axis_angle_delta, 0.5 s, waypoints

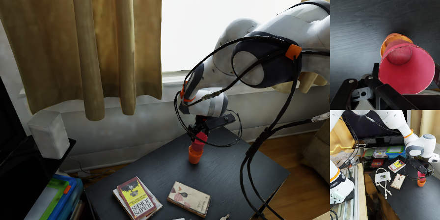R 612 2 175, 0 -1 -100, -13 99 -1, 77. Camera 22 456 872, 73 -32 -60, -36 -93 6

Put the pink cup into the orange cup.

position: 0.4 0.0 -2.5; rotation: -0.09 0.18 -0.98 0.4; gripper: 3.7
